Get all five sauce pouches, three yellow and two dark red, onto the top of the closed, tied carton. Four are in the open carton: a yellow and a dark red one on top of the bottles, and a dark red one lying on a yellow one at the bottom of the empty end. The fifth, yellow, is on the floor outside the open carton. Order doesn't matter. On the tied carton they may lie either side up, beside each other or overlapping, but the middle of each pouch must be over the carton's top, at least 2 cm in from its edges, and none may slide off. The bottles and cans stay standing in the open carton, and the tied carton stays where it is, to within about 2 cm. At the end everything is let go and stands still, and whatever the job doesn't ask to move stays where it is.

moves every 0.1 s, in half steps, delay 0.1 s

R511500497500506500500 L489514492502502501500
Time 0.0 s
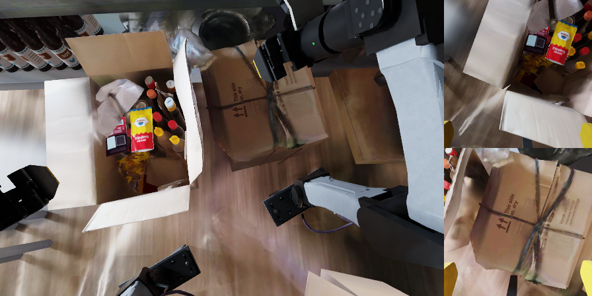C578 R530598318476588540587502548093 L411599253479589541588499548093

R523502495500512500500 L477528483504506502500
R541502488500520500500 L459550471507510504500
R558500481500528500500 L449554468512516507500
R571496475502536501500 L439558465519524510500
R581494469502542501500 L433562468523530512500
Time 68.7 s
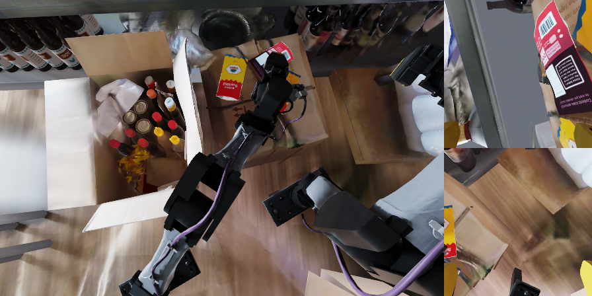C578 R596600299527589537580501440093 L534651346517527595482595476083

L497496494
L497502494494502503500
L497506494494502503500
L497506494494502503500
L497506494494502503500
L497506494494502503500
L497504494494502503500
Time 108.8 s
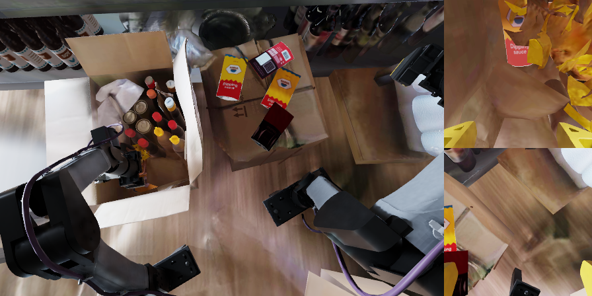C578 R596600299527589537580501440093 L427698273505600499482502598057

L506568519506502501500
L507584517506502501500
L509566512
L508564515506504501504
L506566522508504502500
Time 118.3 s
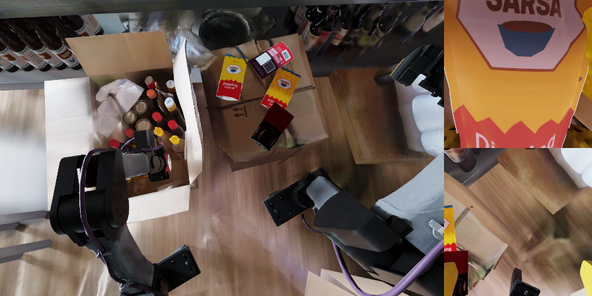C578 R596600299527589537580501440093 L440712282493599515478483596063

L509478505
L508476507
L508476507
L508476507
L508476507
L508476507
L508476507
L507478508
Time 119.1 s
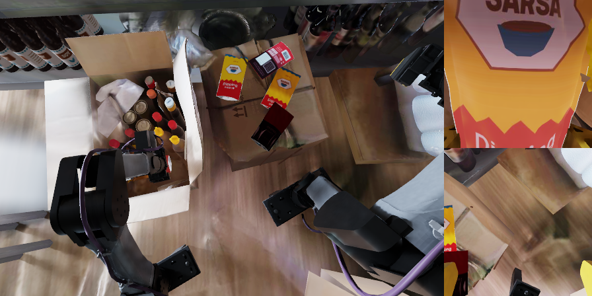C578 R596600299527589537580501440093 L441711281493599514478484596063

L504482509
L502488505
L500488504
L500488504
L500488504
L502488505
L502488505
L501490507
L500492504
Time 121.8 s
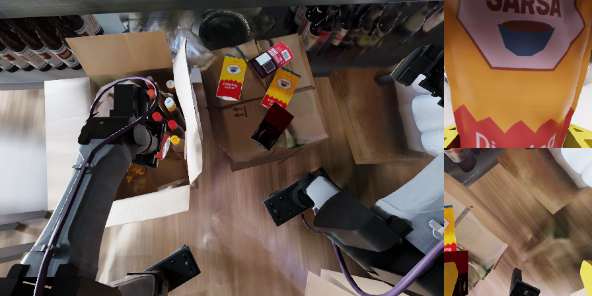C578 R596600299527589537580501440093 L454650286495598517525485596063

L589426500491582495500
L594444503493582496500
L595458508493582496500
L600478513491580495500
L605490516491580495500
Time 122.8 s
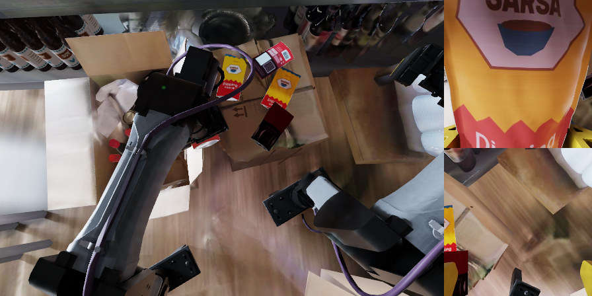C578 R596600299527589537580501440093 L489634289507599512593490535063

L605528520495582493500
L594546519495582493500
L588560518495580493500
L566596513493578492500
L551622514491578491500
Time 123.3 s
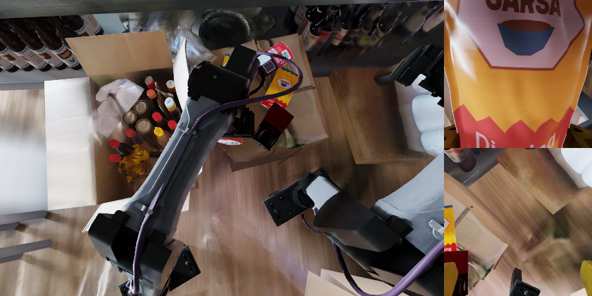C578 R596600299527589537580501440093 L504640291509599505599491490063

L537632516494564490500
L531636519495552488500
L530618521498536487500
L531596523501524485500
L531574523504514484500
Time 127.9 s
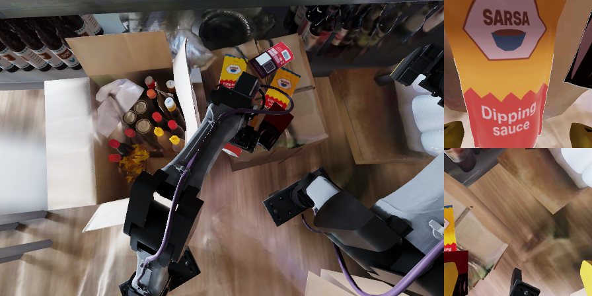C578 R596600299527589537580501440093 L509664293511599498589489456077

L494348490505516503495
L451358478508522511491
L409370476508526518491
L365408468505528523491
L340436477506528526491
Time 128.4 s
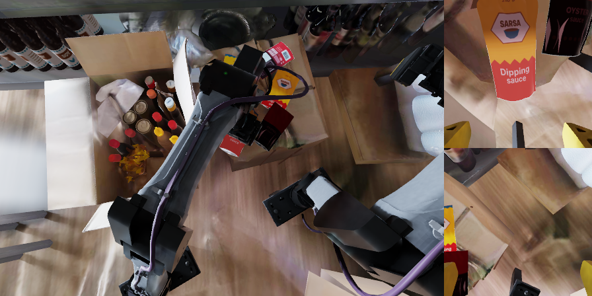C578 R596600299527589537580501440093 L505641293509600503584494447065

L326464481505526528491
L329482480504528527491
L338492485505532525491
L343496492505532523491
L345504500510534524493
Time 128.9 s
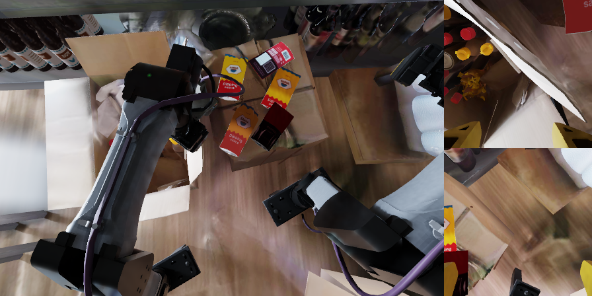C578 R596600299527589537580501440093 L472636288494600503578506437049

L349510507511534522500
L350524508510534524500
L355534512510534524500
L363554514509534525500
L369566515506534526500
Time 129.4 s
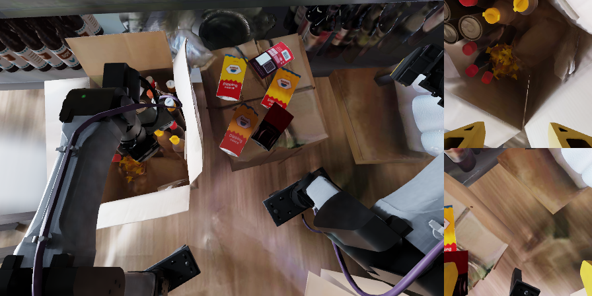C578 R596600299527589537580501440093 L443643284483598503566514426044

L379580521505532528500
L388588526505530528500
L393602529502528526500
L394618527497528526500
L401624524496524525500
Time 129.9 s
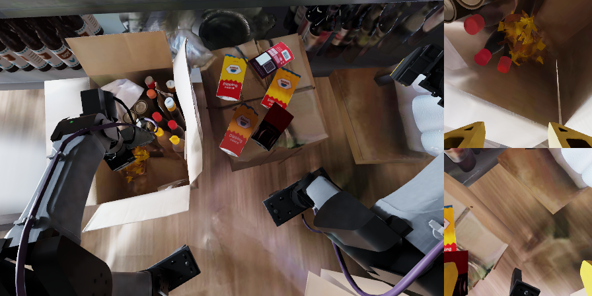C578 R596600299527589537580501440093 L422660283471596504552519417044

L409618521498520521500
L422600526502516517500
L432590529504512514500
L443578526506508510500
L453572520505504507500
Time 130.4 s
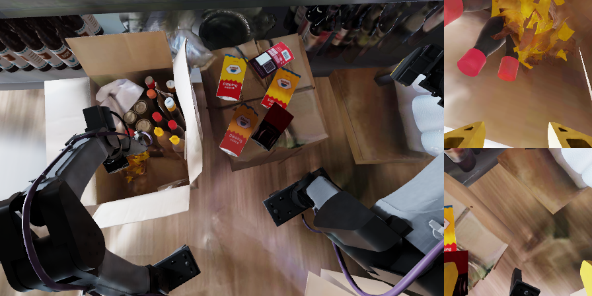C578 R596600299527589537580501440093 L409681284463593503542520412044

L461560513503502506500
L467550510
L475536505
L481526501
L482520499
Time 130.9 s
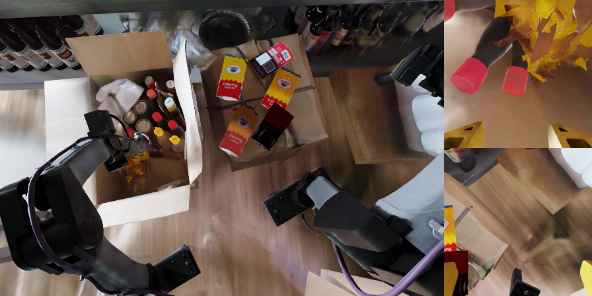C578 R596600299527589537580501440093 L405689286461592506541523411044

L484520496
L486520492
L486520492
L486520492
L486520492
L486520492
L486520492
L486520492
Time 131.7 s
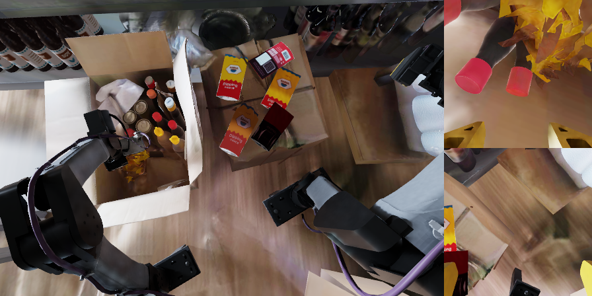C578 R596600299527589537580501440093 L405689287461592507540524412044

L488518493
L493510496
L497504501
hold
hold
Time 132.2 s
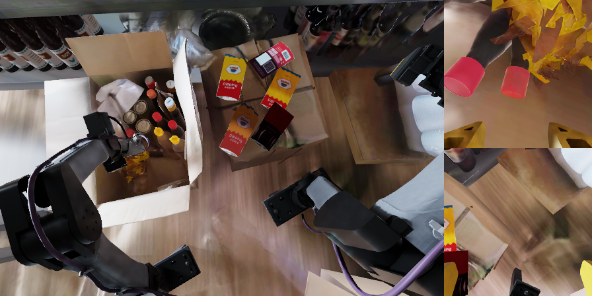C578 R596600299527589537580501440093 L403691286460592506540523411044

hold
hold
L497508501500500500495
L492516502500500500495
L485530503500500500495
L477536505
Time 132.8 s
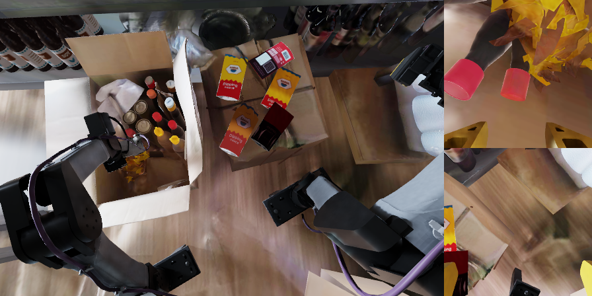C578 R596600299527589537580501440093 L403693285460592505540522411039

L474538511
L472534519
L473524524506502501500
L476520528508502502500
L478526520507500499500
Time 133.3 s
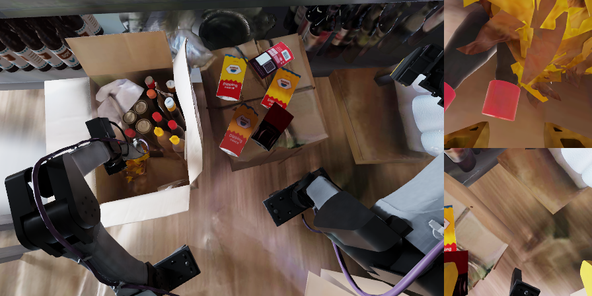C578 R596600299527589537580501440093 L400700285461592503540520411037

L480530512
L486526501
L495516502
L494500511
L493496512
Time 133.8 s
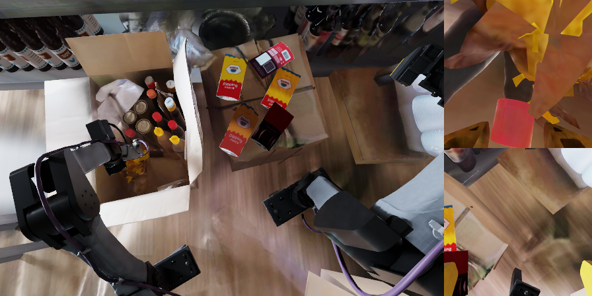C578 R596600299527589537580501440093 L397705285460592504540521411037

L493496512504500500495
L493496512505500498495
L495496513505500498495
L496498512505500498495
L497498510504498497495
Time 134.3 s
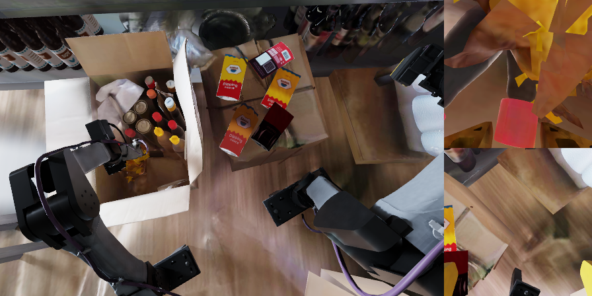C578 R596600299527589537580501440093 L397705285460592504539521411032

L497498510504498497495
L497498510504498497495
L497498510504498497495
L501496510504498497509
L504496509
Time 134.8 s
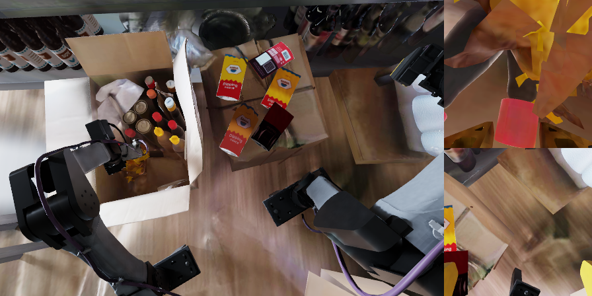C578 R596600299527589537580501440093 L397705285460592504539521411031

L515492510
L521490511
L523490512
L525488509
L530484512
L535484512
L536484513
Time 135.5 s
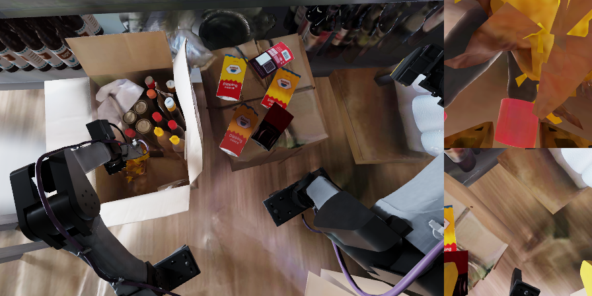C578 R596600299527589537580501440093 L397705285459591504540522411031

L539482512
L542482511505500496500
L537482511505500496500
L537482511506502494500
L535484512507502492500
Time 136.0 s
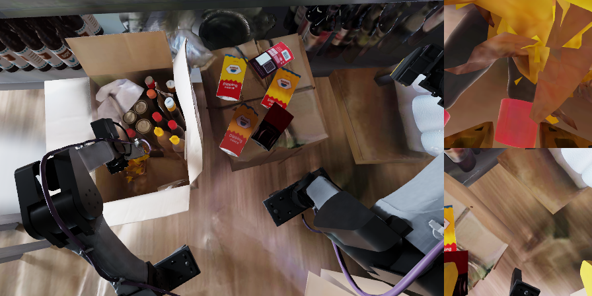C578 R596600299527589537580501440093 L398704285457590503540522411031

L533484511507502492500
L533484511507502492500
L535484512507502492500
L534484514507502492500
L534484514507504492500
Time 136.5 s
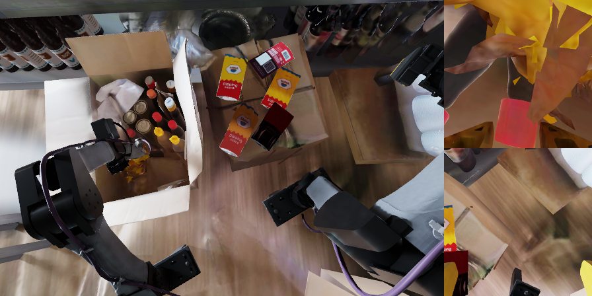C578 R596600299527589537580501440093 L399704285457590502541522411031

L534484514507504492500
L534484514507504492500
L534484514507504492500
L534484514507504492500
L529484513507502492500
L520488513507502492500
L510492510504500493500
L505496507504498493500
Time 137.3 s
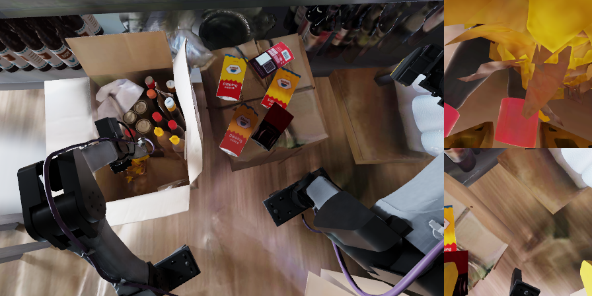C578 R596600299527589537580501440093 L402703286458590504539522411031

L503496506503498495500
L503496506503498495500
L503494506503498495500
L503496506503498495500
L505496507503500495500
L503496506503500495500
L503494506503500495500
L503494506503500495500
L503496506503500495500
L512492511503500495500
L520490513503500495500
L535484519506500494500
L547482526506500494500
L554482531506498494500
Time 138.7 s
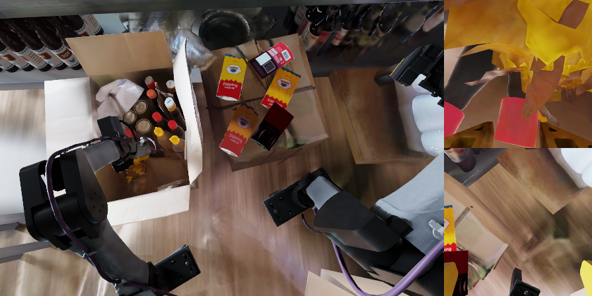C578 R596600299527589537580501440093 L405702287458591505539523411031

L553484536506498494500
L550488538505496496500
L548490542505496496500
L530494532505494496500
L524498531505494496500
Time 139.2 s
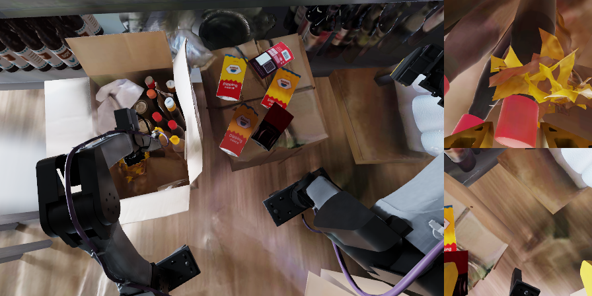C578 R596600299527589537580501440093 L416699292459591507537523410031

L516500529504492497500
L513500530503494499500
L506502526
L501504523503494504500
L495504522502494505500
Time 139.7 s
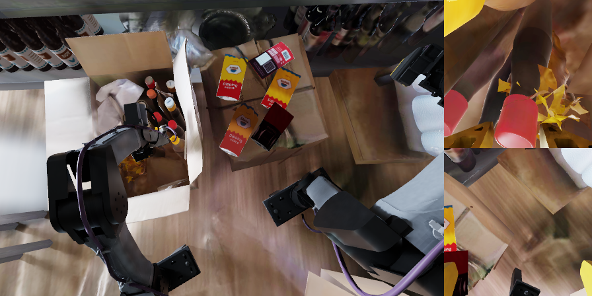C578 R596600299527589537580501440093 L422698296463593508538523411031

L495504522500494504500
L493504521500494504500
L494504519502494505500
L496504520502496505500
L494504519502496505500
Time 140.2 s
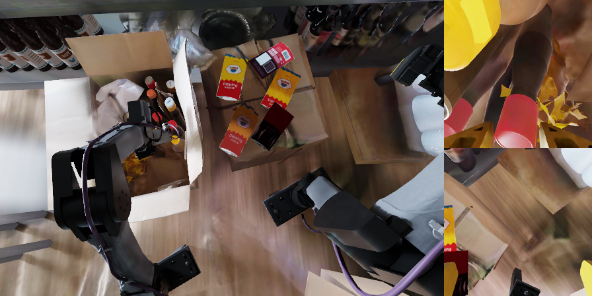C578 R596600299527589537580501440093 L424698297464593508539523411031

L491504520502496505500
L486504517502496505500
L484504516502496505500
L485506515502496505500
L484504516502496505500
L482504516501496507500
L482504516501496507500
L485504515502496505500
L483504514502496505500
L483504514502496505500
L483504514501496507500
L483504514502496505500
L483504514502496505500
L483504514501496507500
L483504514501496507500
L483504514501496507500
L483504514502496505500
L483504514501496507500
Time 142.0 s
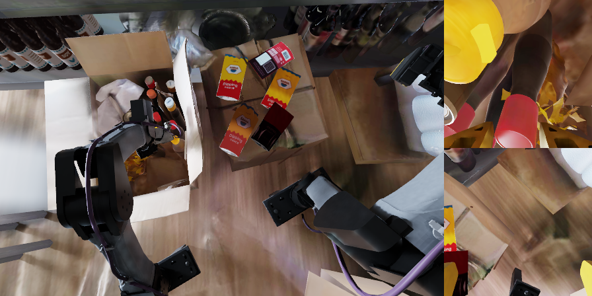C578 R596600299527589537580501440093 L426698298464593508539523411031

L484504512501496507500
L483504511502496505500
L484504509502496505500
L484504509502496505500
L484504509502496505500
L484504509502496505500
L484504509502496505500
L484504509502496505500
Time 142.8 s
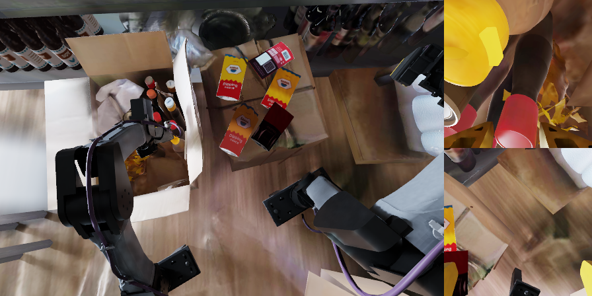C578 R596600299527589537580501440093 L426698299464593508540523411031

L485504508502496505500
L486504504500498504500
L490504501
L490504501
L491504500
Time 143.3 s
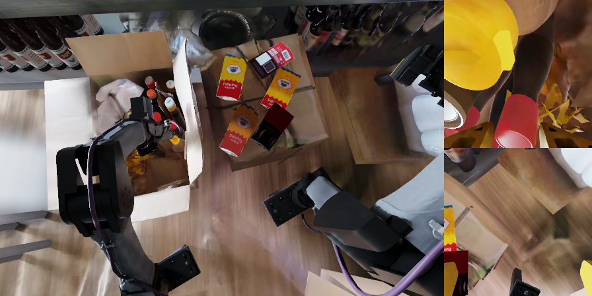C578 R596600299527589537580501440093 L425698300463593508540523411031

L491504500
L490504501
L487504502
L487504502500498504514
L487502502
L487500500
L490500497501500503495
L492494498501500503495
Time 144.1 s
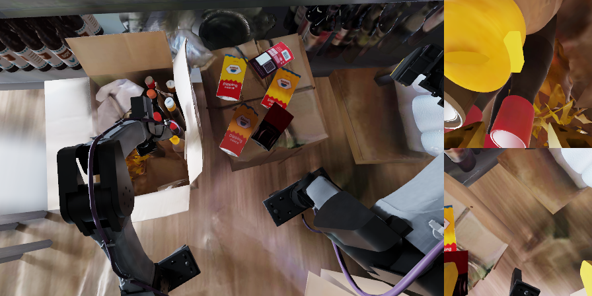C578 R596600299527589537580501440093 L425698300463592508540524412043

L493488496
L495476497
L497464496
L499452497
L499442497
L498416492501496498500
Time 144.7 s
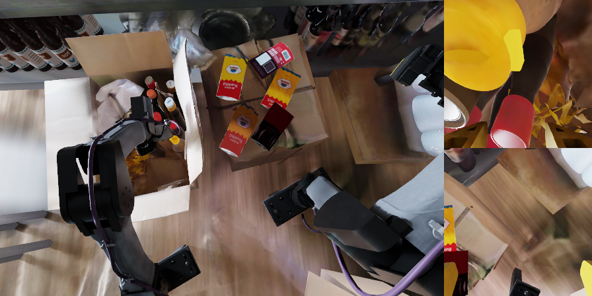C578 R596600299527589537580501440093 L425698300463592507541524412040

L497394489501492494500
L495362479502484488500
L497344471502480480500
L497338451504472472500
L498344433504466468500
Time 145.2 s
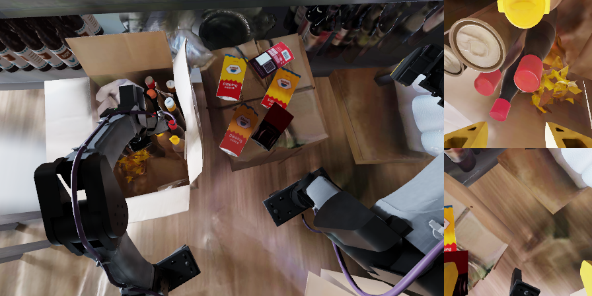C578 R596600299527589537580501440093 L425680300465593508548525416040

L502362417506464464505
L508374413507462463505
L511386413509462462507
L513394414511462463500
L514398415513462464506
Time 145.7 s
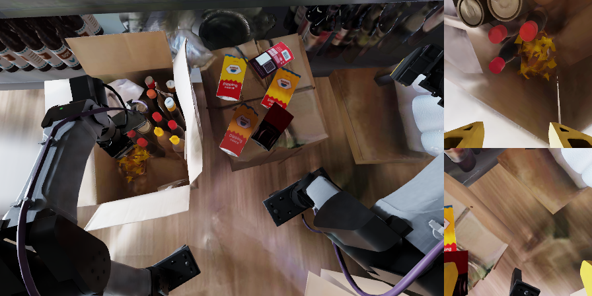C578 R596600299527589537580501440093 L422655290479597509570522432046

L515402413514462462500
L518404412514462462506
L519406410514464462500
L522406414514464462506
L524404418516464461500
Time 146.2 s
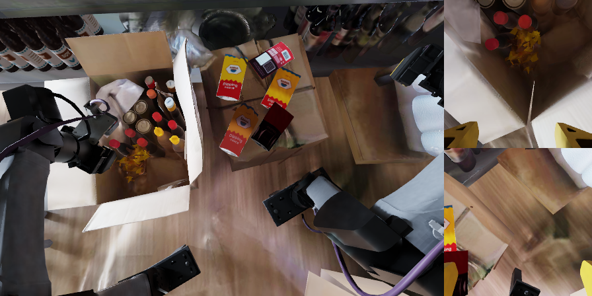C578 R596600299527589537580501440093 L420638277492598517588515454055

L525410429516468466505
L523416440517474468500
L527442458511484476500
L527462471508494481500
L527478480505500487500
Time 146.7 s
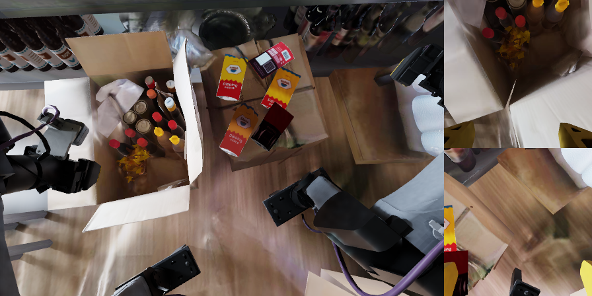C578 R596600299527589537580501440093 L420625268502597523596505473060

L522480485506500489500
L517480486507500492500
L516480488507500492500
L516480488507502495500
L516480488507502495500
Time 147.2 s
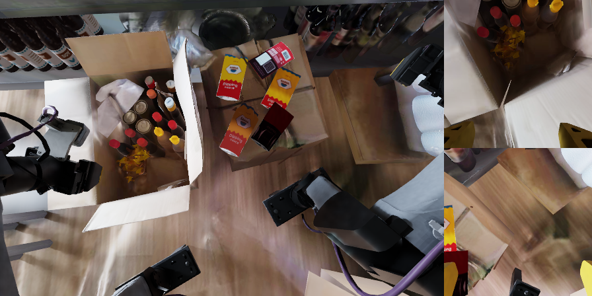C578 R596600299527589537580501440093 L421625267504597523596503473060

L514480487507502495500
L514480487507502495500
L514480487507502495500
L514480487507502495500
L516480488507502495500
L513482489506502494500
L512490491
L508496493
L505496496
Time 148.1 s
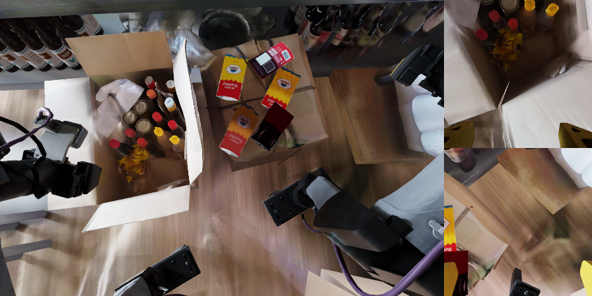C578 R596600299527589537580501440093 L422623266505597525596502474060

L505496496
L504496497
L504496497
L504496497
L504496497
L504496497
L504496497
L503496499
hold
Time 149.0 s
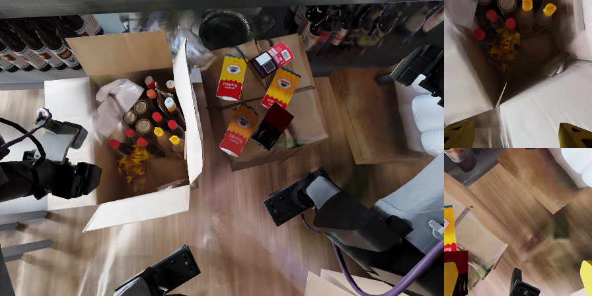C578 R596600299527589537580501440093 L422623266507597525597500474060

hold
hold
hold
hold
hold
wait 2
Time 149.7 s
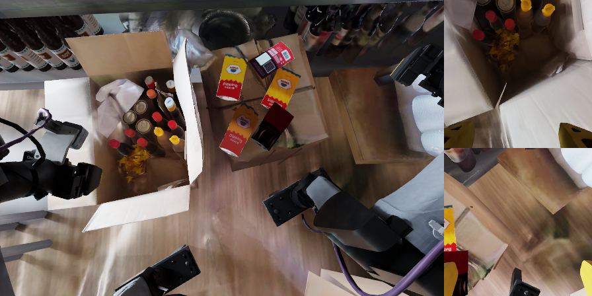C578 R596600299527589537580501440093 L423623266507596525596500473060

hold
hold
hold
hold
hold
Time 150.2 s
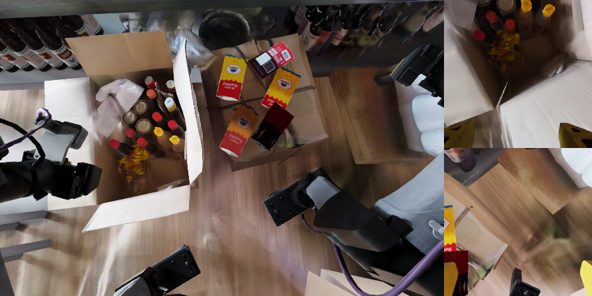C578 R596600299527589537580501440093 L423623266507596526596500473060

hold
hold
hold
hold
hold
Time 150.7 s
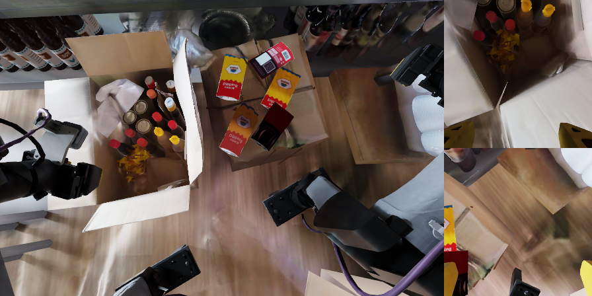C578 R596600299527589537580501440093 L423623266507596526596500473060

done
